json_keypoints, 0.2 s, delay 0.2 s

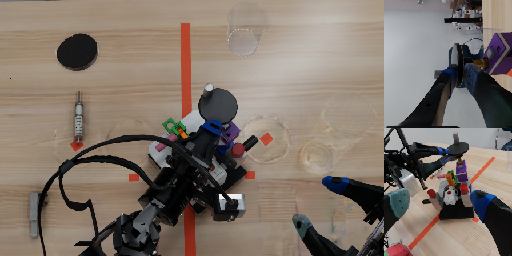R 209 -164 242, 67 72 -18, 66 -68 -32, 69. L 325 -47 203, 81 -57 -15, -14 6 -99, 7. Camera 129 -4 816, 30 -1 -95, -4 -100 0
{"right": {"points": [128.9, -251.0, 263.7, 179.5, -133.6, 256.5, 238.2, -194.8, 227.8]}, "left": {"points": [228.1, 21.1, 220.8, 323.1, -46.5, 189.7, 326.8, -48.2, 216.5]}}

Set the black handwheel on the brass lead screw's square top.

{"right": {"points": [128.9, -251.0, 263.7, 179.3, -133.4, 256.4, 238.5, -195.2, 227.6]}, "left": {"points": [227.4, 20.9, 216.7, 322.7, -46.9, 188.3, 325.6, -48.2, 208.0]}}
